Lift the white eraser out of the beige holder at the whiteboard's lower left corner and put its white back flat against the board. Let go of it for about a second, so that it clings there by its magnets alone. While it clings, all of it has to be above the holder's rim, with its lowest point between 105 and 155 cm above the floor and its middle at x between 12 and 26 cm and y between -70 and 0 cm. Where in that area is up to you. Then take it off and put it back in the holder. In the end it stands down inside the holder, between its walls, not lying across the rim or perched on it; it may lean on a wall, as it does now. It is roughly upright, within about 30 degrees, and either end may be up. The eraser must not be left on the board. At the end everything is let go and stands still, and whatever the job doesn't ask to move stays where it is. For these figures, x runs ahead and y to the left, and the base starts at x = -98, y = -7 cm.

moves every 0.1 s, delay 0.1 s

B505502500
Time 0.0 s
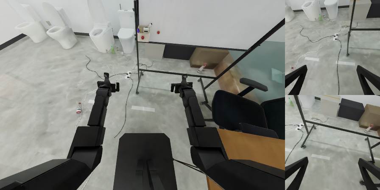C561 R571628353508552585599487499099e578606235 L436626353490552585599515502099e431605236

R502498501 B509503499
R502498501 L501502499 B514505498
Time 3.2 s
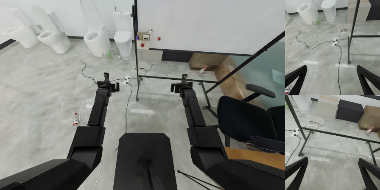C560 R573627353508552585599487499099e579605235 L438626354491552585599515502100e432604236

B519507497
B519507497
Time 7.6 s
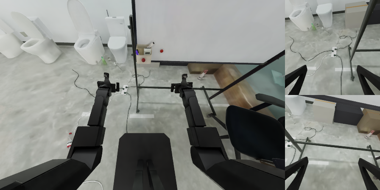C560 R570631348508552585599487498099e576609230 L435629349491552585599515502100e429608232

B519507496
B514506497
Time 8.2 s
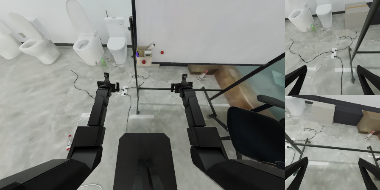C560 R571629351508552585599487499099e578607233 L436628351490552585599515503100e431607233

hold
L504497503e501500504
L515491511500500498500e503499514
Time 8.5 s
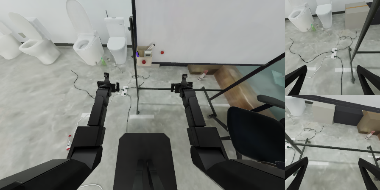C560 R571629351508552585599487499099e578607233 L436628351490552585599515503100e431607233

L533482523501500496500e505497528
L552467536503501494500e510494545
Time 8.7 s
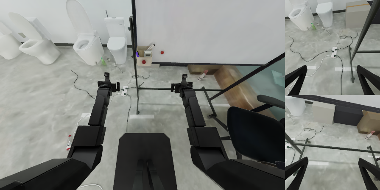C560 R571629351508552585599487499099e578607233 L438627352489553584599514504100e431606235

L568460540502502493500e514491555
L577456537501503493500e517486561
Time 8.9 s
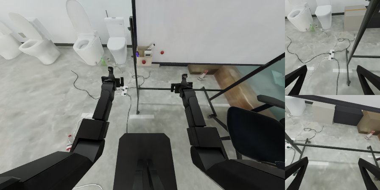C560 R571629351508552585599487499099e578607233 L447620359490552585599510506100e432605244

L582453533500504494500e518480564
L582450527500504494500e519474565
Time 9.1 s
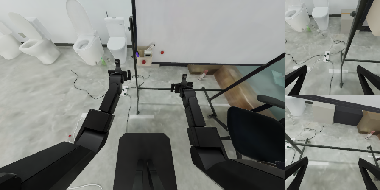C560 R571629351508552585599487499099e578607233 L462611366493553584600505505100e435602256

L579450520499505496500e520468563
L574453512499505498500e520465558
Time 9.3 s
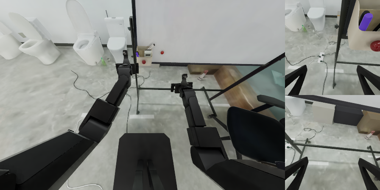C560 R571629351508552585599487499099e578607233 L477601370497554584600500504100e439597269

L565459505499504498500e520463552
L555466500499503500500e518464544
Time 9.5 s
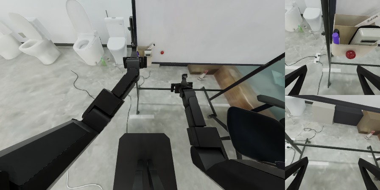C560 R571629351508552585599487499099e578607233 L490592372500555583600497502100e442590280

L543473498499502501500e516468535
L532480498499502502500e513475526
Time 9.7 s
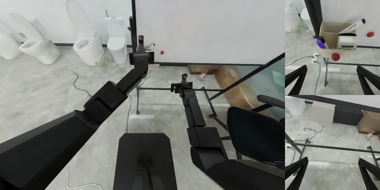C560 R571629351508552585599487499099e578607233 L499586372501556583600497502100e445583288

L520489499e509484515
L509496500e504493506
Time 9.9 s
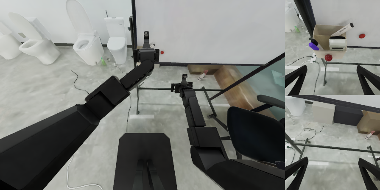C560 R571629351508552585599487499099e578607233 L505582371501556583600498501100e447579292

L503501500
L502501500
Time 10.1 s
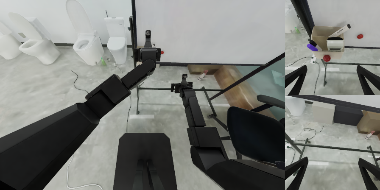C560 R571629351508552585599487499099e578607233 L506581371501556583600498500100e448578293

L502501501
L502501501
hold
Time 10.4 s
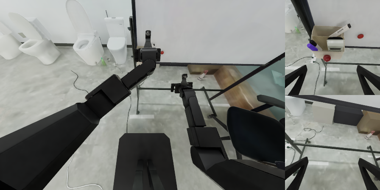C560 R571629351508552585599487499099e578607233 L506582371501556583600498500100e448578293

L502498500
hold
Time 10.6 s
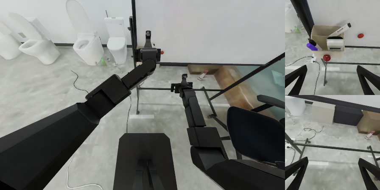C560 R571629351508552585599487499099e578607233 L506582371501557583600498500100e448578293

hold
hold
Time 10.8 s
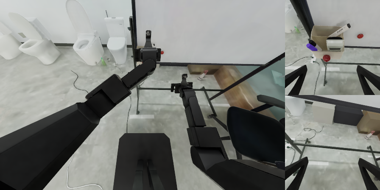C560 R571629351508552585599487499099e578607233 L506582371501556583600498500100e448577293

hold
L502504508500500499486
L502507516500500499486
L501513526499499500493
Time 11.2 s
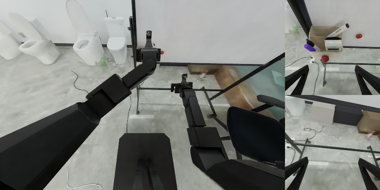C560 R571629351508552585599487499099e578607233 L508583373502556583600498499088e449577293

L498514533
L496515531
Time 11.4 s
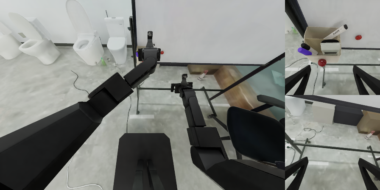C560 R571629351508552585599487499099e578607233 L509585378503556583600497498084e451577294

L496515526498498500500
L496513521
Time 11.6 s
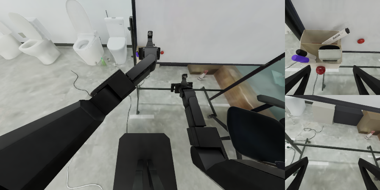C560 R571629351508552585599487499099e578607233 L510587384503556583600497498084e454575296

L495510518
L497508515e504489508
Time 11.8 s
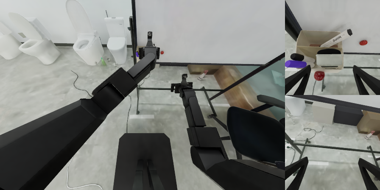C560 R571629351508552585599487499099e578607233 L509589387503557582600497498084e456574297

L497508514e504488508
L495503510
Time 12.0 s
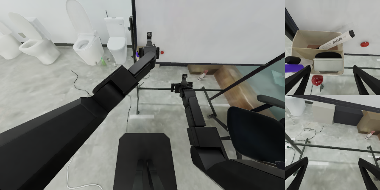C560 R571629351508552585599487499099e578607233 L510591390503557582600496499084e457572298

L497503503
L500503499500499500460
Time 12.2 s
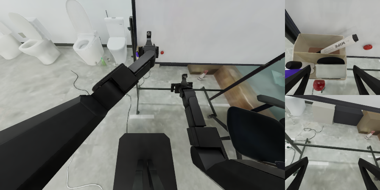C560 R571629351508552585599487499099e578607233 L509591392502557582600497500084e457570299

L500502499500500500460
L500502499500500500460
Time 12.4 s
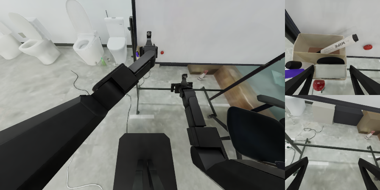C560 R571629351508552585599487499099e578607233 L509591392502557582600497500062e457570299

L498503500500500500460
L498503500499500500460
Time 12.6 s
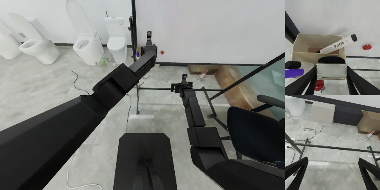C560 R571629351508552585599487499099e578607233 L509591392502557582600497500054e457570299

L498502500500499500460
L498492500
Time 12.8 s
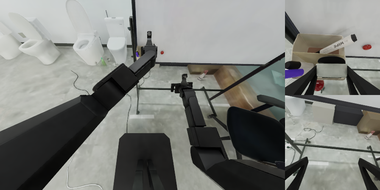C560 R571629351508552585599487499099e578607233 L509591392502557582600497500054e457570299

L498482499
L499469498
